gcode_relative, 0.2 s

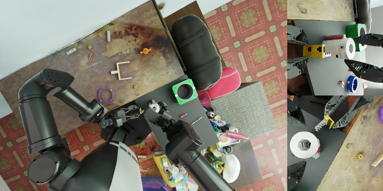R 340 13 86, -4 25 -97, 99 14 0, 77. L 258 71 17, 69 -53 -50, -61 -79 0, 28. Camera 416 173 819, -8 -7 -99, 66 -75 0

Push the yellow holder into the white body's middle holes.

T1 G91 G1 X-0.3 Y1.4 Z-4.4 A0.0 B0.0 C0.0 S73.5
T2 G91 G1 X0.0 Y0.0 Z0.0 A0.0 B0.0 C0.0 S0.0
